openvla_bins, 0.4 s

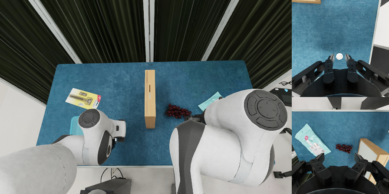R 205 86 579, 3 20 98, -100 1 3, 85. L -158 205 799, 6 42 90, 3 90 -43, 34. Camera 867, -3 -40 -92

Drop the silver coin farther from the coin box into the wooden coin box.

128 128 128 128 128 128 254 127 132 136 127 125 129 101
